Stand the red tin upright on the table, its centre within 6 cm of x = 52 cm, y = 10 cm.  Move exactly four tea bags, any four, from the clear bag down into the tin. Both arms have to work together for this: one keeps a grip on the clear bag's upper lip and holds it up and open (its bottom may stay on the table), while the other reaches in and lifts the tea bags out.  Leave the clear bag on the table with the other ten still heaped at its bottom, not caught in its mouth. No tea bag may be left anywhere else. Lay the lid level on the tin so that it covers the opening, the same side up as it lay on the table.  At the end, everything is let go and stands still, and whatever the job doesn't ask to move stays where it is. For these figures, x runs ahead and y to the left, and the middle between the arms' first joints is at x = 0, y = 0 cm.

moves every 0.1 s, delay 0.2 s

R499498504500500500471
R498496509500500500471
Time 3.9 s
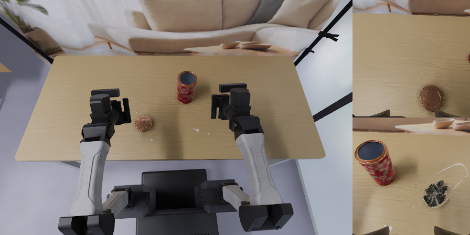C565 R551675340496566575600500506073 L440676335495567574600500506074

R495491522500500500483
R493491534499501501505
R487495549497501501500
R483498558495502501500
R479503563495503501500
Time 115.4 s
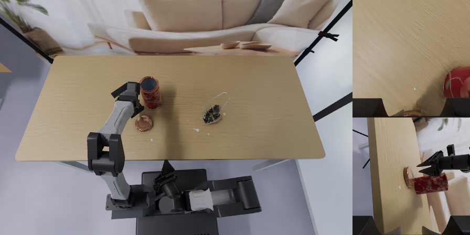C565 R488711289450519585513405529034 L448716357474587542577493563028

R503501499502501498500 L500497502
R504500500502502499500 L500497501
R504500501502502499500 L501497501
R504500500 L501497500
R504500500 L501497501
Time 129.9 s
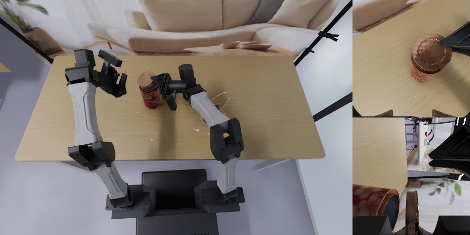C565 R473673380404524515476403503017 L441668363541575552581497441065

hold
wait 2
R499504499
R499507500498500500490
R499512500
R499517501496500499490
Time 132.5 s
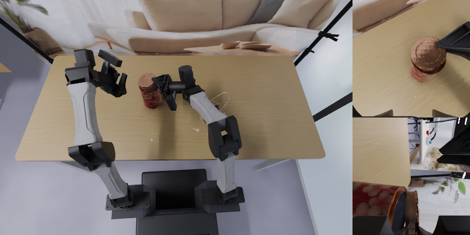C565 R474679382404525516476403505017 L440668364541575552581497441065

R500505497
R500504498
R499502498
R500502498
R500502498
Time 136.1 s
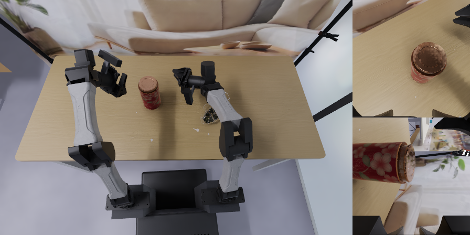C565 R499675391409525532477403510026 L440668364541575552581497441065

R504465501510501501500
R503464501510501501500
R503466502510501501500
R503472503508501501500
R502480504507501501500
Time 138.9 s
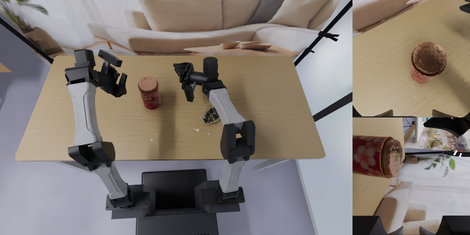C565 R500665392409521535479402501026 L440668364541575552581497441065

R500504500
R500504500
done
